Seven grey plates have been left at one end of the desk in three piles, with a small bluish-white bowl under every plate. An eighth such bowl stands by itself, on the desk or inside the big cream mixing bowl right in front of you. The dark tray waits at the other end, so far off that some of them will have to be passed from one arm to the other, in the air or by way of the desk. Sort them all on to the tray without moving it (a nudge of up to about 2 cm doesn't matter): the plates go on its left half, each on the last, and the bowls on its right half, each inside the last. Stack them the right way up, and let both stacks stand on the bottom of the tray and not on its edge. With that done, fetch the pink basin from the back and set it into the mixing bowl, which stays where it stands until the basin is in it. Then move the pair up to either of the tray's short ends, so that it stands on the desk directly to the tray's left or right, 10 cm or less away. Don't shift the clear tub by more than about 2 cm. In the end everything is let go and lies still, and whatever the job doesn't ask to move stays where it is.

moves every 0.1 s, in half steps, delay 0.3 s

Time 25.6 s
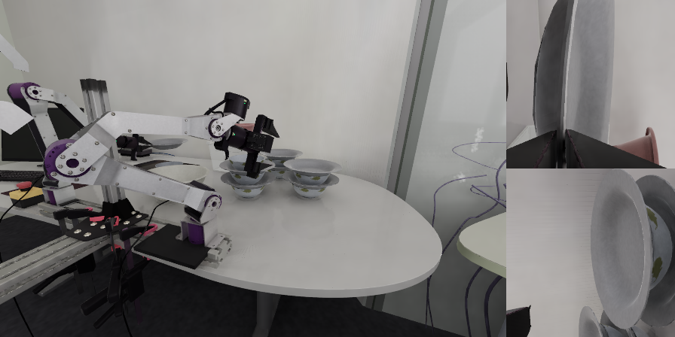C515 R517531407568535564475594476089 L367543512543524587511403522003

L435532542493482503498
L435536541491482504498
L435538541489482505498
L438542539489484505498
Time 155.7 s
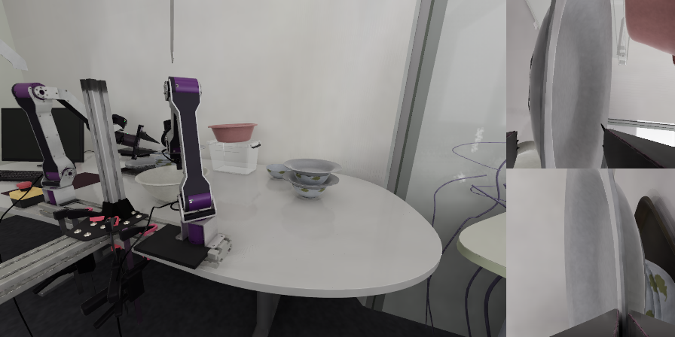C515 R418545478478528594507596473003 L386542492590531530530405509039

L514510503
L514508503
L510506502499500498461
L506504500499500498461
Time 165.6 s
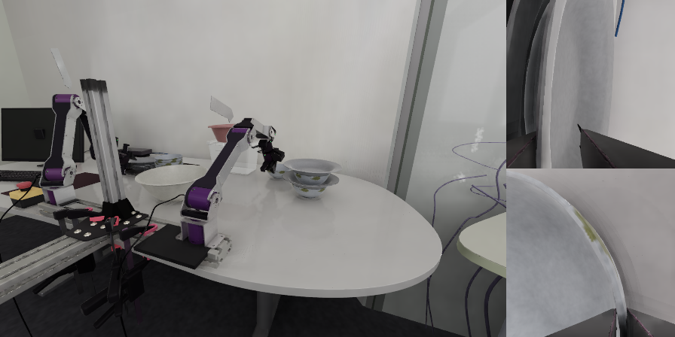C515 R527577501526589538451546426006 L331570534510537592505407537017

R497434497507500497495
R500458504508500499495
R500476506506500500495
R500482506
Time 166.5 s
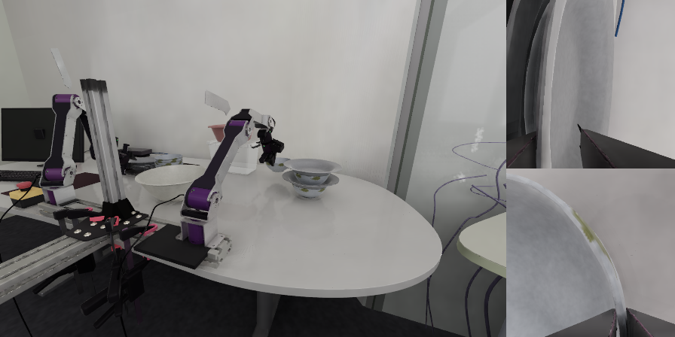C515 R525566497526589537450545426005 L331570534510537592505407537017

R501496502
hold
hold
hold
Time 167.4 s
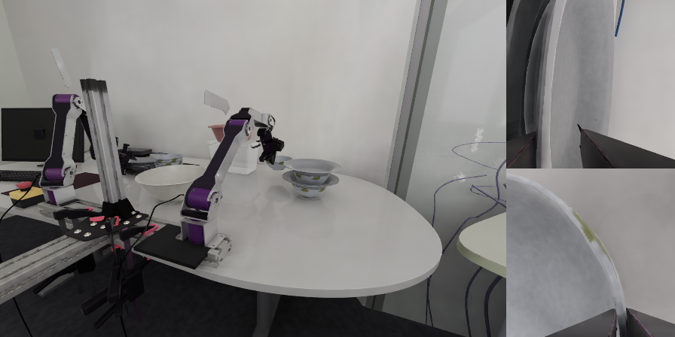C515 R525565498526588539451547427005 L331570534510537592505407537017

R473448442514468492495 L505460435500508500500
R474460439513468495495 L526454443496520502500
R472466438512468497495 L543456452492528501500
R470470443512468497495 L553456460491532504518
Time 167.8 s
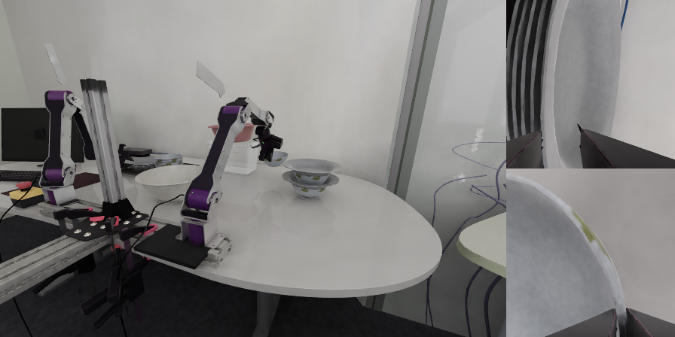C515 R521559493522584549466554423005 L332569524512539591505408538017

R467472447512466497495 L557456465492534506518
R464474455510464498495 L564456471493536505511
R462478457506466500495 L566456472493538503500
R459482465504466500495 L567458474492538506500
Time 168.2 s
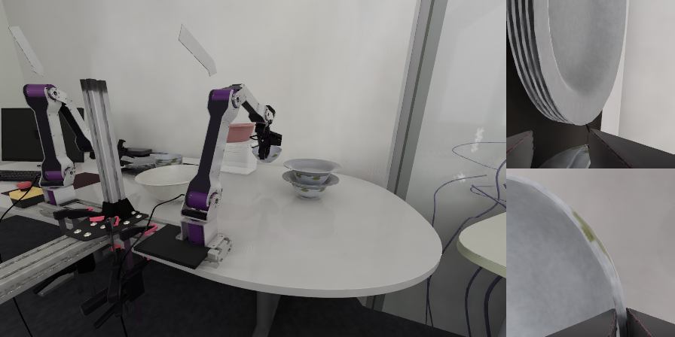C515 R514552483510579560486561422005 L340563514528547584514412544029

R455486471503464501495 L568460476492538508500
R449492478498464501495 L568458476492538508500
R445496484496464500495 L568462476492538508500
R440496493494462500495 L568460476492538508500
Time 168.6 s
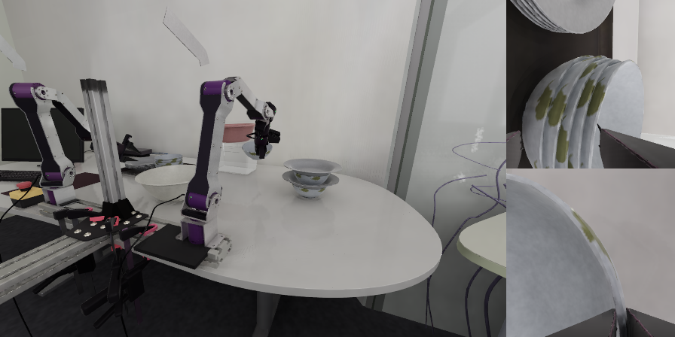C515 R507549477496576565504565424005 L351558508544554572527416546035

R433494500496460500495 L568460476492538508500
R431494507494462500495 L568458476495536509500
R429500506491462499495 L567458478495534509500
R425500508490462498495 L566458477493534509500
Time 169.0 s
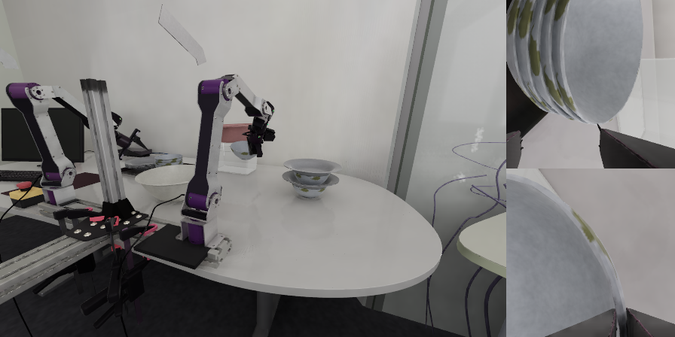C515 R497547473480577560524563426005 L364552503557561555544421543035

R423500508490462498495 L567458478495534509500
R421498509490462496495 L569458478495534509500
R421500509490462496495 L568460476496536510500
R421498507489462494495 L568462476496536510500
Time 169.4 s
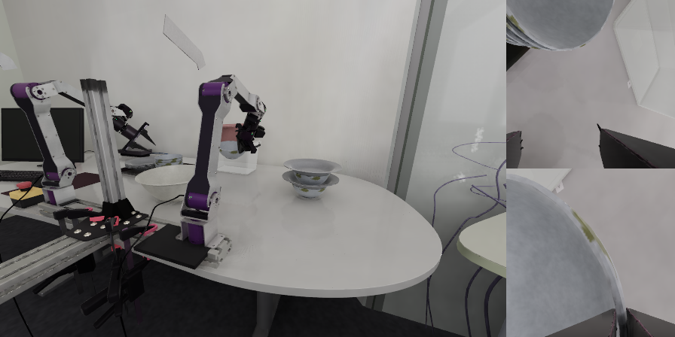C515 R483545474467581549546559434005 L378544497564568535560427533035

R424500506489462494495 L567464478496534510500
R424498504491462493495 L567464478498534512500
R425498501491464493495 L567466478498532512500
R451502501494476496495 L543480488499520507500
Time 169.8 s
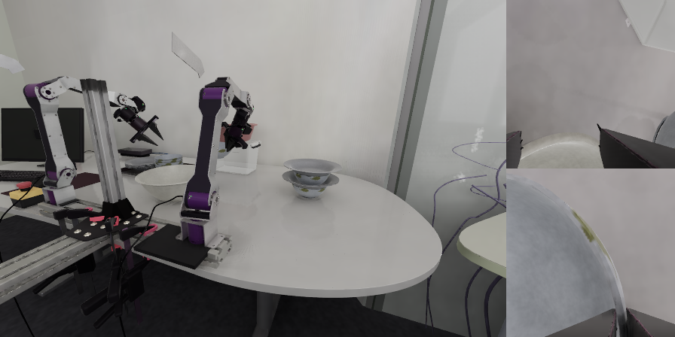C515 R469544475460585535564553445005 L390536492565574517571432520035

R458502498495478498495 L539484490500518506500
R464502491494478496495 L536486487499520509500
R459500491495476498495 L544482486500522506500
R469502493496484500495 L527490493500512504500
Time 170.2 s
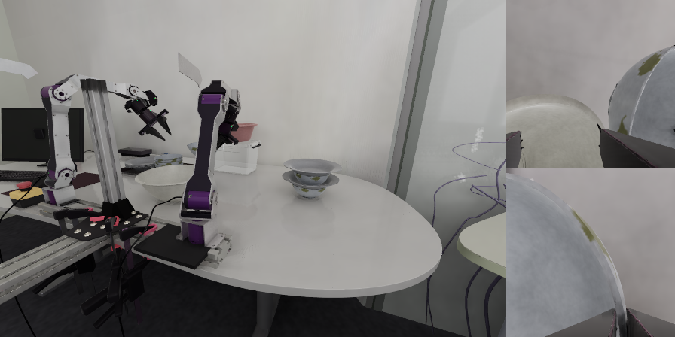C515 R457542476457587524576549458005 L400530488563578505578437507035

R485506495496494500495 L524496494500510504500
R493508494 L521500493500510504500
R495508493 L523500493500510504500
R495508493 L517500495500508504500
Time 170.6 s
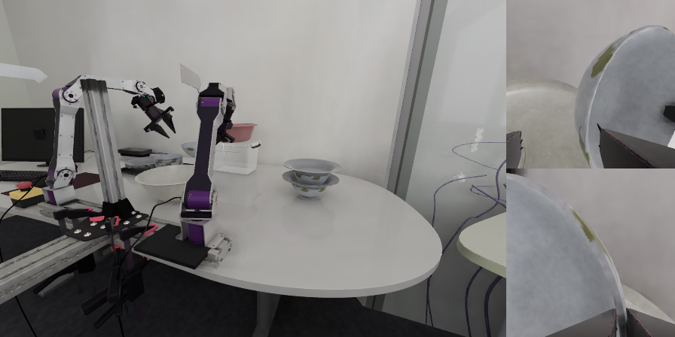C515 R452541475457588519581547467005 L406528486560580499580440499035

R497508493 L516500496501508502500
R497508493 L516500496501508502500
R498506494 L515500494499506503500
R498504496 L516500496500506504500
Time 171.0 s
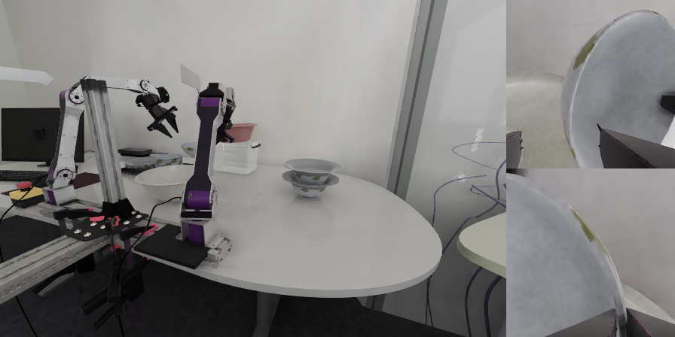C515 R452541475457588519582547467005 L410527484558582495581442494035

L509500496
L504502498
hold
hold
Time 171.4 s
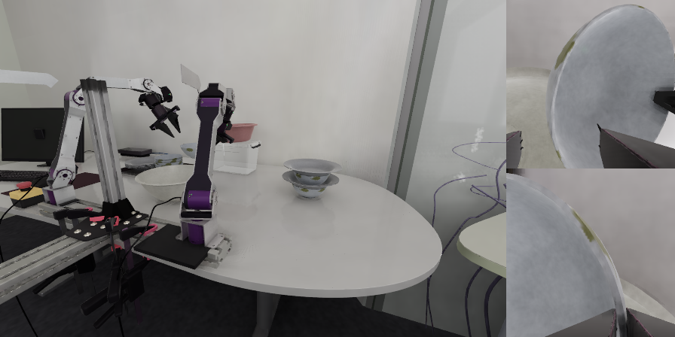C515 R451542475457588517582547466005 L413527483556583493582443491035

hold
L509522496501502508500
L518542492502500514500
L526550489500502511500
L524546490499502507500
L517538495
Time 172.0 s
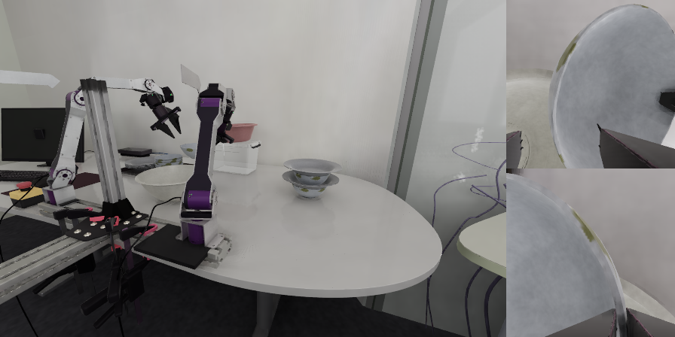C515 R451542475457588517582547466005 L413529483553585494584447490035

L512522497
L508518499
L509518501
L510518498
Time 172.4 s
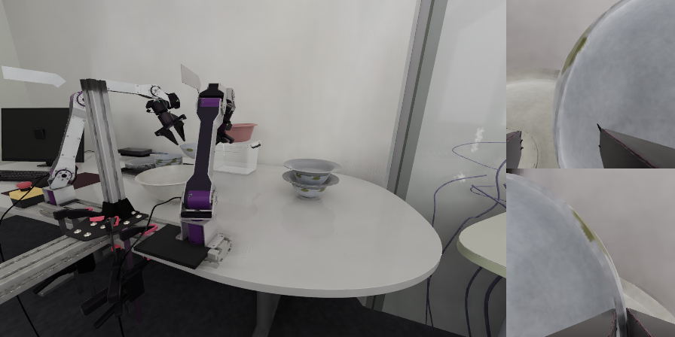C515 R451542475457588517582547466005 L417536481549587493586451489035

L510518498
L510516498
L508516499
L508516499
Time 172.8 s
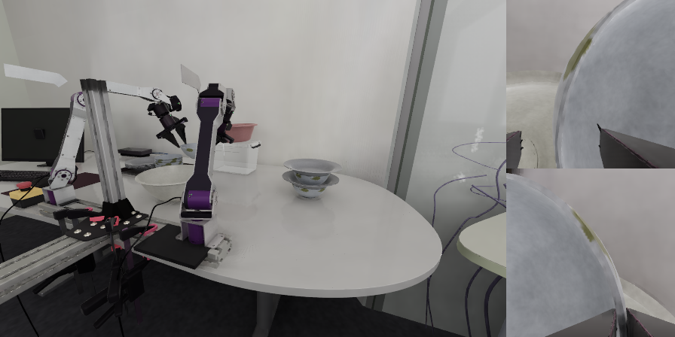C515 R451542475457588517582547466005 L419539481549587493586451489035

L506512500501498502464
L504506500501498502464
L503502501500500500478
hold
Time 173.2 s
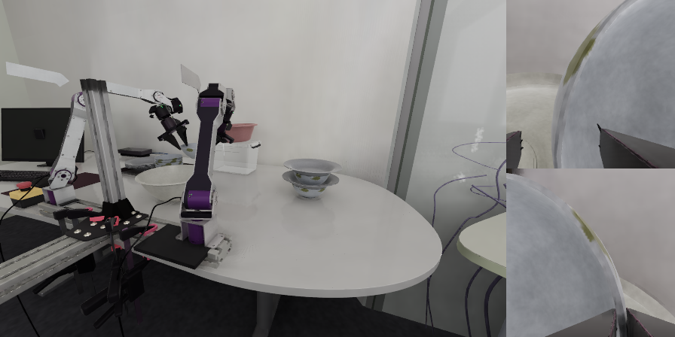C515 R451542475457588517582547466005 L420541481549587493586451489035

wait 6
R498500501501500502525
R498500501501500502525
R502502499499500498517
R503506501 L502492499
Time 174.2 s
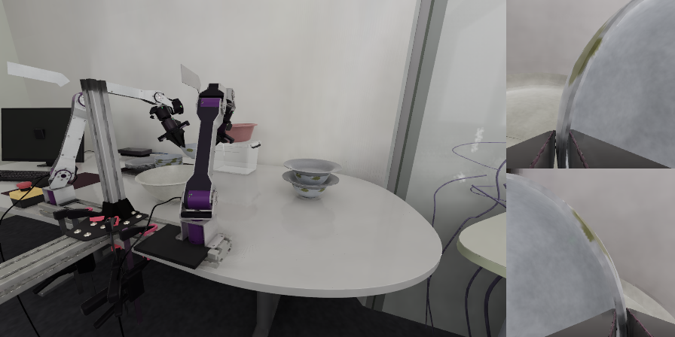C515 R451542474456588517582547466008 L420543481547588493587452489005

R503506501 L502490499
R502506499 L500490500
R502508499 L500492500
R502506499 L500496500
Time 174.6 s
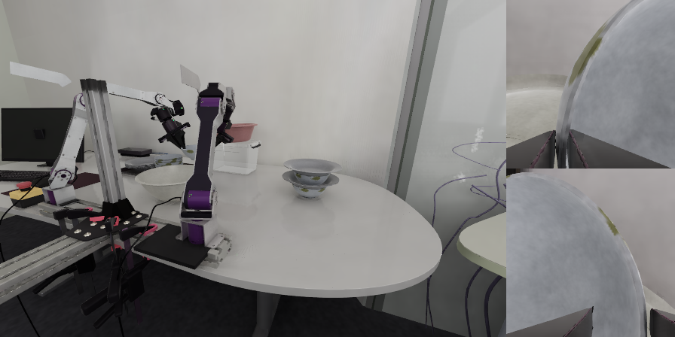C515 R451540475455588518581548467028 L420544481547588493587453490005

R501504497
R512476493
R526450489
R541442489503510503500 L478500516499484498496
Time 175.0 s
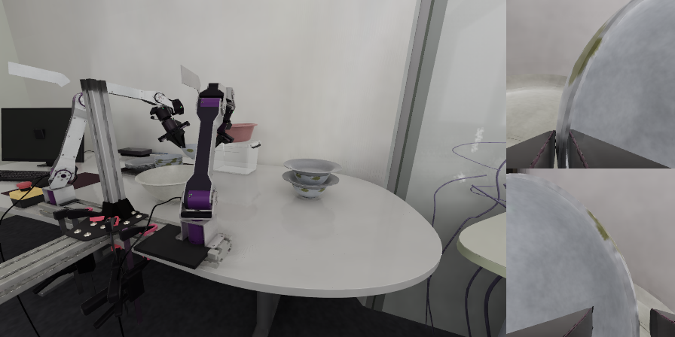C515 R451541475456588518582548467028 L420543481547588493587452489005

R552448489507522506500 L456502534498468496496
R552470480506532510500 L437502546501460497496
R549482477509538511500 L433500548502458499496
R547494474508540510500 L435498542502458499496
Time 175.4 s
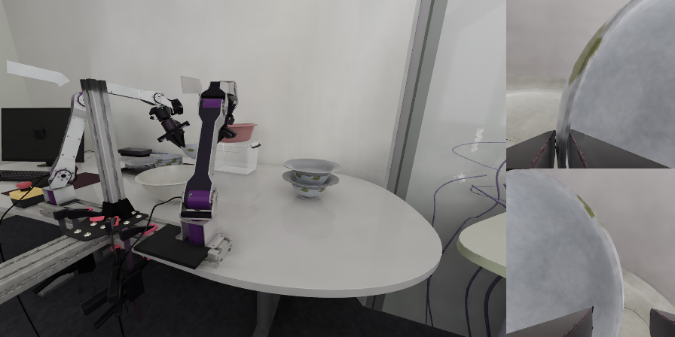C515 R454535473456588517582547466028 L420543481548587494587451492005

R545496472508538510500 L435498542503460497496
R543498473510538509511 L436500544504460498496
R544500475510538509511 L434502545504460498496
R543502473512538508506 L436502544504460498496
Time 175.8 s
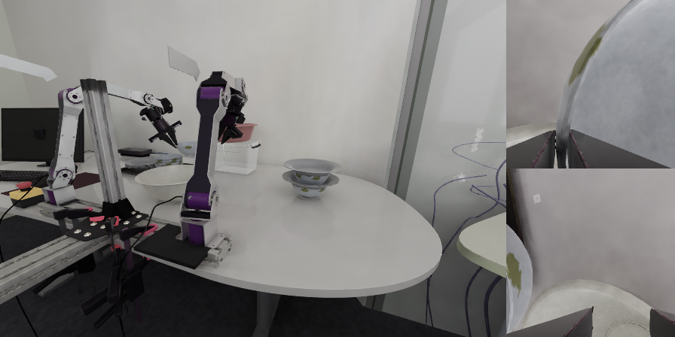C515 R464533469457585532566553447028 L407543491550586510584449520005

R544504475511538506500 L436502544502458499496
R543506473511538506500 L437504546504458498496
R542506476513538505500 L437506546504460498496
R543506473512538503500 L434510545504460500496
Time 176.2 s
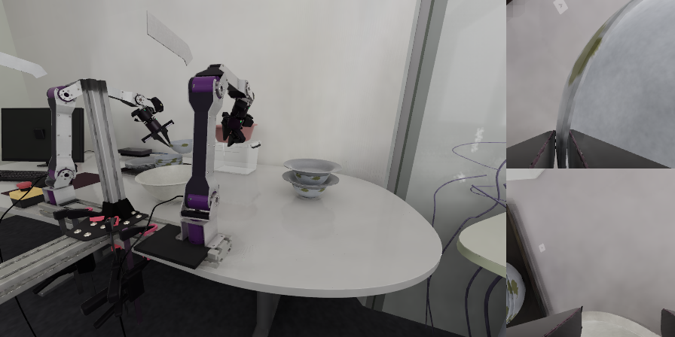C515 R472534465463580548547560435039 L396543499547585525574447542005

R543506473512538503500 L434512545504458500496
R542506476512538503500 L437518546504460500496
R542506476513538501500 L436526544504460500496
R542506476513538501500 L446544536503466501496
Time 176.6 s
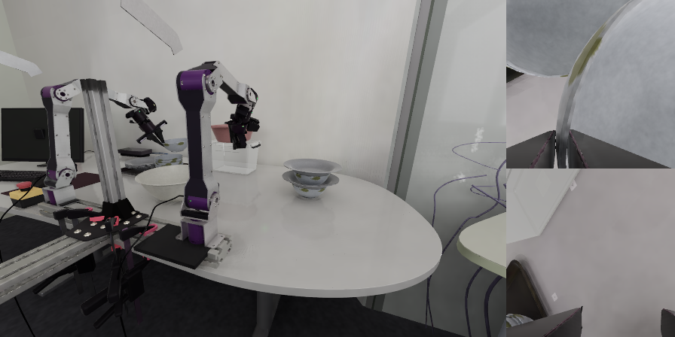C515 R480536461475575561526566430039 L385543508539584538558445560005

R541506474513538501500 L455560528501474502496
R541506474513538499500 L474578515499486503496
R541504474514538498500 L484586504498494505496
R539504475514538498500 L490560498497498503524
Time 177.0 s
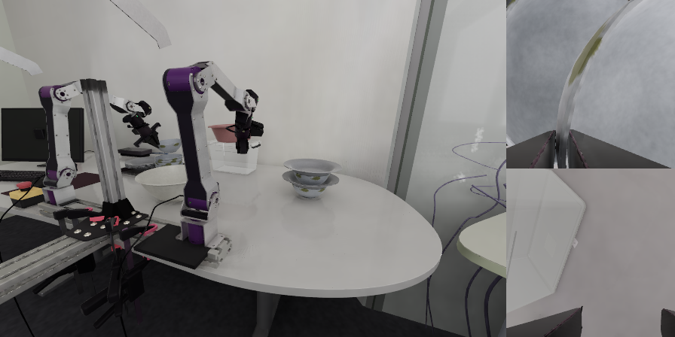C515 R487537458489570570509571430039 L376547515531582549542443570005

R539504475514536496500 L493530499497498503524
R539502475514536496500 L494510500499498503517
R539500475514536496500 L493510499
R537500474513536495500 L492512497
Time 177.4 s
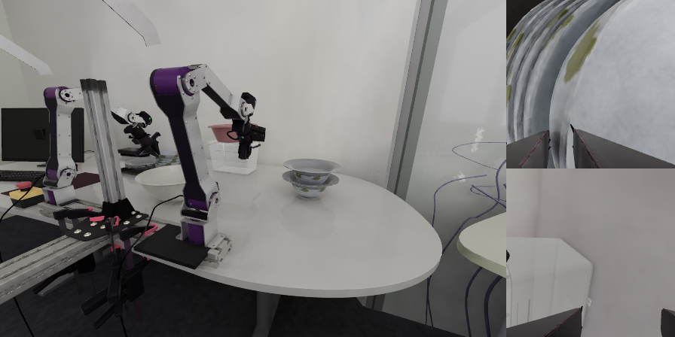C515 R495539454509564576491577436039 L373559517528582550539443573011

R535500474513536495500 L492512497
R531502476513536495500 L494512496
R531502476515536494500 L495510498
R532502478512534493500 L495506498
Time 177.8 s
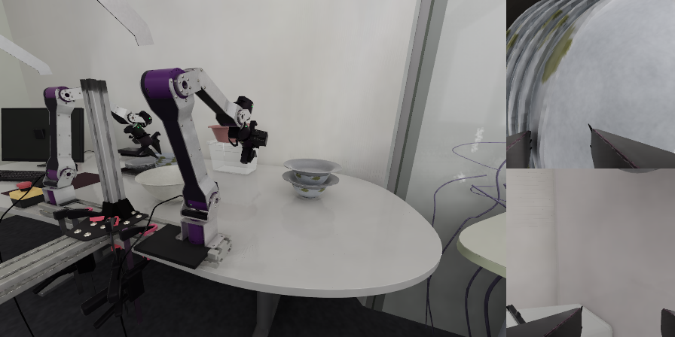C515 R505540448535557574476582448039 L373559517528581551538442572027

R534504477510534492500 L497506499
R534504477511534491500 L499504498
R534506477510534492500 L499504498
R533512480508534492500 L499504498
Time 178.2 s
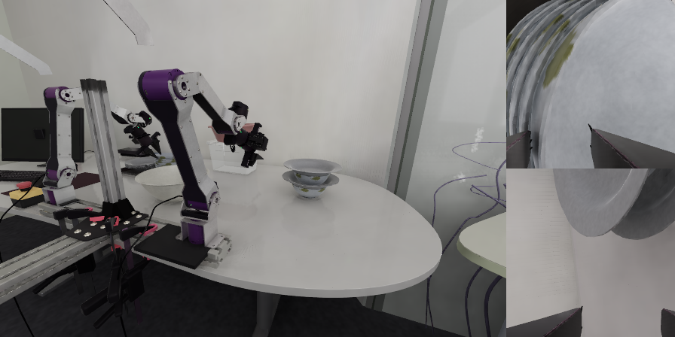C515 R512541443556549567469587462039 L373559517528582551538442572027

R531510485506530493500 L499504498
R522510491505520496500 L499504498
R517510495503514497500
R517508495503512497500
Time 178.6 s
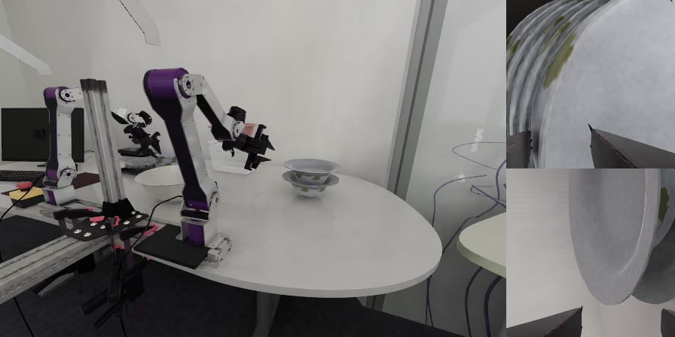C515 R519541438575541553467591476039 L373559518527582551538442572027

R516508497503512497500
R516508496503510497500
R516508496504510498500
R517506495504510498500
